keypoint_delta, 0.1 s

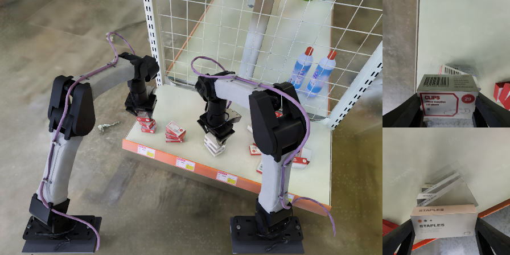R 86 713 493, 3 100 -8, 62 -8 -78, 67. L -180 722 601, 0 100 -2, 99 0 -15, 48. Camera 789, 0 80 60, 100 0 0

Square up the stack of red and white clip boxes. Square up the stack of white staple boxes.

R504487504491501479512501515 L506486495486501480507501518
